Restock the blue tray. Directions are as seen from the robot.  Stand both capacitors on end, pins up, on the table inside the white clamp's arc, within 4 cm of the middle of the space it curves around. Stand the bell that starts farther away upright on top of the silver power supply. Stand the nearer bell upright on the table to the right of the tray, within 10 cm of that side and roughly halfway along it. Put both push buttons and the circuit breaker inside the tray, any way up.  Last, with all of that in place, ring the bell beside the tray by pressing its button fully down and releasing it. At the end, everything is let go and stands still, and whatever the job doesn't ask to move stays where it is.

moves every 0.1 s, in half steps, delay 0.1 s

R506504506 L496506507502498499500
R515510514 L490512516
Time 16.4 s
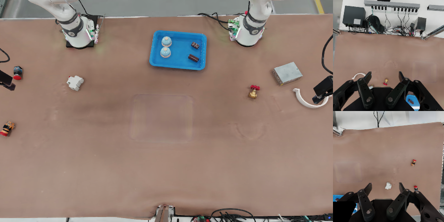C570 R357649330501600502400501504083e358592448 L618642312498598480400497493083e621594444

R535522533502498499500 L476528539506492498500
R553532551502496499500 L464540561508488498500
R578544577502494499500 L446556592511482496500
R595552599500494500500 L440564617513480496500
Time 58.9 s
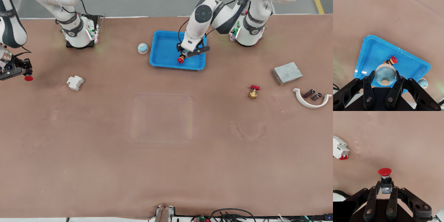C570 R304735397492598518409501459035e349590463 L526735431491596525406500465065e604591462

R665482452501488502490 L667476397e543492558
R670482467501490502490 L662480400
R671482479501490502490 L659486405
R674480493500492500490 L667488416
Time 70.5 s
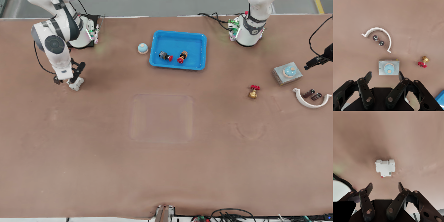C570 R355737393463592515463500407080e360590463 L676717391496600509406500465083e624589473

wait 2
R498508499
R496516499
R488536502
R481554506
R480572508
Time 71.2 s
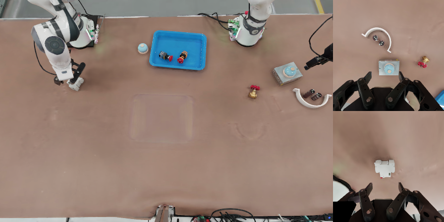C570 R354739392463592514464500407080e360590460 L676717391496600509406500465083e624589473

R480580508
R487576506
R495566504
R498548499
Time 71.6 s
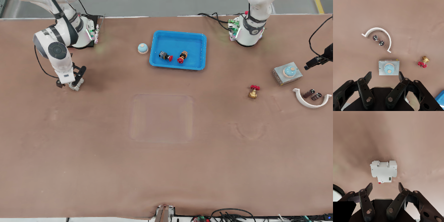C570 R351750394463592515465501406080e360592450 L676717391496600509406500465083e624589473

R500532492
R499516490
R498504488
R497500490
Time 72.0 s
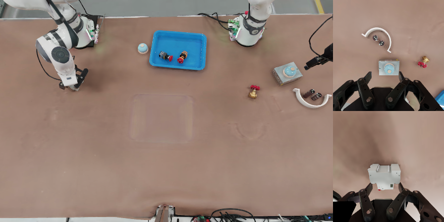C570 R352755395463592516464502407080e360594443 L676717391496600509406500465083e624589473

R497498490
R496498493497504503460
R496498495497504503460
R496498495499502502460
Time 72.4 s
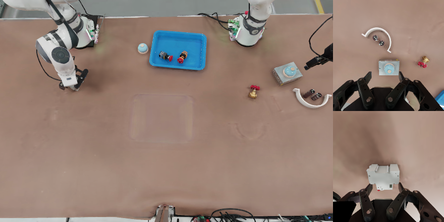C570 R351755394463592515464501407072e360594443 L676717391496600509406500465083e624589473

R499498496499502502460
R499498498501500502460
R499498498500500500460
R499498498500500500460
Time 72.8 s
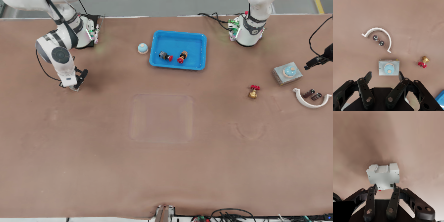C570 R351755394463592515463500407045e360594443 L676717391497600508406500465083e624589473

R499498498500500500460
hold
hold
hold
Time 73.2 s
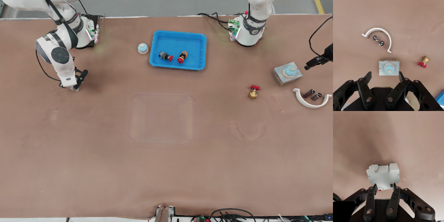C570 R351755393463592515463500407045e360594443 L676717391497600509406500465083e624589473

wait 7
R501494504
R500488506
R500466508
R501442510
R513416509
R525394505
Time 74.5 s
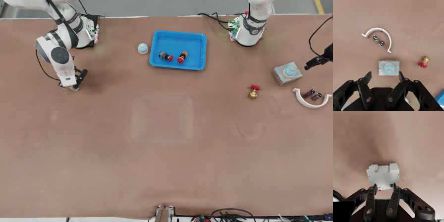C570 R351753394462591517462501407045e360593446 L676717391497600509406500465083e624589472

R554394504
R576402504496500499490
R608426513
R629448519
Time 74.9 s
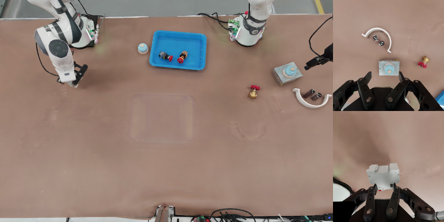C570 R358739393462591516462501407045e361590458 L676717391497600509406500465083e624589472

R643466538499504498490
R646476554499506498490
R644480575500508500490
R638480588498508501490
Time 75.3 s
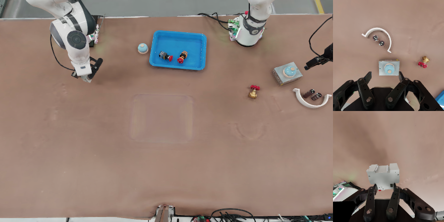C570 R379735399463591516462501407045e364590464 L676717391497600509406500465083e624589472

R633480599498508501490
R630480604498508499490
R630480603498508499490
R629480601498508499490
